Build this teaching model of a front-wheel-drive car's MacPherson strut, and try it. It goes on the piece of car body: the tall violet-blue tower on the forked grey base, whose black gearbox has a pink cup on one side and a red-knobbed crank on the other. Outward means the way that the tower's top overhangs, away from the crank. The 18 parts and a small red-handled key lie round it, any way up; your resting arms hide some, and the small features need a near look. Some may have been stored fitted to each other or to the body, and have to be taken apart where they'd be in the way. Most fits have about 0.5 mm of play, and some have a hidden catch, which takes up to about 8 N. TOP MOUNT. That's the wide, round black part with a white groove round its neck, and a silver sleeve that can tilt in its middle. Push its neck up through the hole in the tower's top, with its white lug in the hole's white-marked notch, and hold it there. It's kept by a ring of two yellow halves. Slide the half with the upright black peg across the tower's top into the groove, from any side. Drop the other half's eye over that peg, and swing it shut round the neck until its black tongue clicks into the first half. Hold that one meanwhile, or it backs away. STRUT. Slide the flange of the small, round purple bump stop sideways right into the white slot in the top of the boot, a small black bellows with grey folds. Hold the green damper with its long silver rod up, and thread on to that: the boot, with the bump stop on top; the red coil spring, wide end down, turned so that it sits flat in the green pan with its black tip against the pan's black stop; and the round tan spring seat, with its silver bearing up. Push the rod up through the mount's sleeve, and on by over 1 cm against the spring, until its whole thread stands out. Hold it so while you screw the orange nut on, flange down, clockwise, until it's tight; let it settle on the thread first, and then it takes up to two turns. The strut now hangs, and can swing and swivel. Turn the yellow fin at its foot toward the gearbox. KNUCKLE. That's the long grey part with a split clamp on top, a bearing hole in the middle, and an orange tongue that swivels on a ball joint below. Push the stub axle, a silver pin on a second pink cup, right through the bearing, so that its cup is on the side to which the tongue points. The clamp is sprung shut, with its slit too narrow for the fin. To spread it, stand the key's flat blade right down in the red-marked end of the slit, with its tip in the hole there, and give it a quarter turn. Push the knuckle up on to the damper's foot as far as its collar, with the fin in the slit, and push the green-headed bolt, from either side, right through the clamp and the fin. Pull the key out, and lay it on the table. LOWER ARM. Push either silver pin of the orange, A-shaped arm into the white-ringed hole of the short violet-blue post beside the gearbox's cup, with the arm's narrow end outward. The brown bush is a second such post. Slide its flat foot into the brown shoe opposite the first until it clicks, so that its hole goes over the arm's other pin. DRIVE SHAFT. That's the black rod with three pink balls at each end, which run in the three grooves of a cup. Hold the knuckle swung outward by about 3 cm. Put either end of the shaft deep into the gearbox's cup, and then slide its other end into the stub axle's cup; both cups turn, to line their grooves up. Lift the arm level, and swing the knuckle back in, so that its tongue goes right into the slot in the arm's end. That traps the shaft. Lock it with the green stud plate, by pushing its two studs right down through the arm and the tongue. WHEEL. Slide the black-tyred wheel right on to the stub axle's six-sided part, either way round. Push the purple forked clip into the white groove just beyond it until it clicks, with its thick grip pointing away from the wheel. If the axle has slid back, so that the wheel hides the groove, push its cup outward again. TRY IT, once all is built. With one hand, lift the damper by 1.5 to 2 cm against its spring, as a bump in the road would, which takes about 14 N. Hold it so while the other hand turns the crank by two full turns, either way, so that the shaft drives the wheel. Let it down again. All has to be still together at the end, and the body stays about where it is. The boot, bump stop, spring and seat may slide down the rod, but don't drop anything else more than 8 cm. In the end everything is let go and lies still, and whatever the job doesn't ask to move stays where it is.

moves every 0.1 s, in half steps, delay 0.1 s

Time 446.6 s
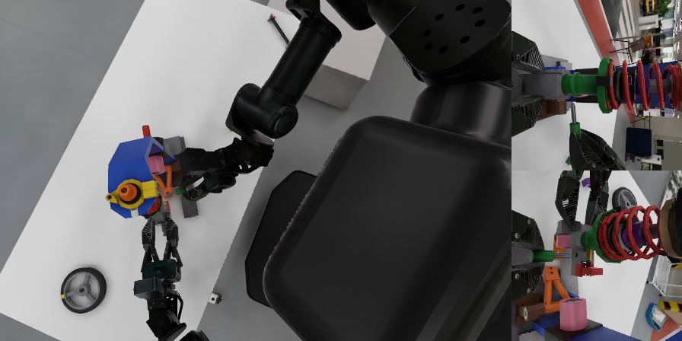C580 R452707273431568477477509597015e544625350 L437712257482530594598502518026e502646149

L501490502
L500492500
L500492500
L500492500
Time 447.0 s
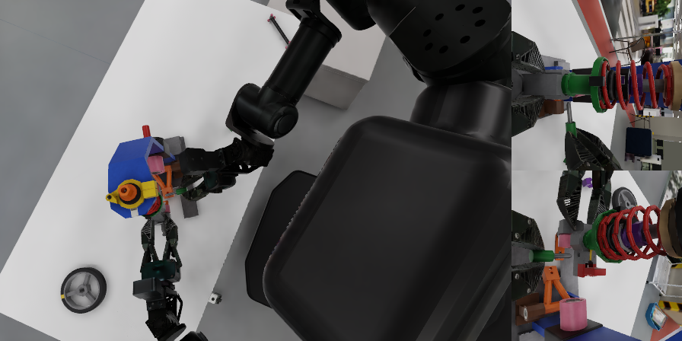C580 R452707273431568477477509597015e544625350 L437710257482530594598502518026e502645148

L498490501
L498492501
L500494500
hold
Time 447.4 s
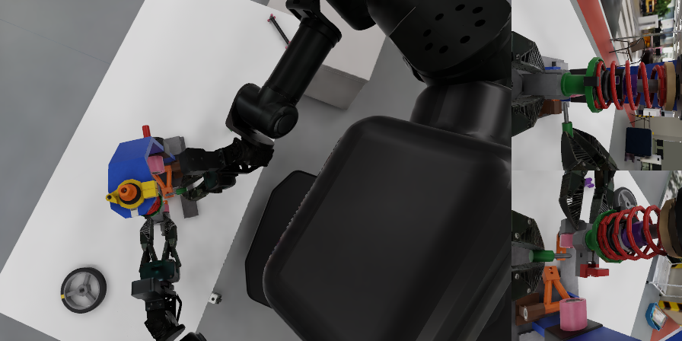C580 R452707273431568477477509597015e544625350 L437709258482530594598502518026e502645147

hold
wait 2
R495500496498500505490
R489502492496504509490
R492508493494506510490
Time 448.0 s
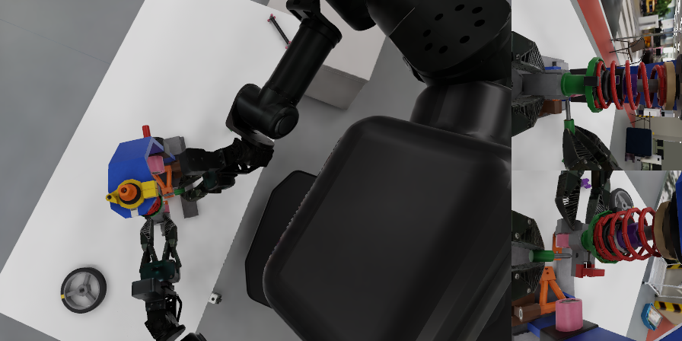C580 R450706272428566477477509597015e544625349 L437709257482530594598502518026e502645147

R493508492494506510490
R500508496
R503506498
hold
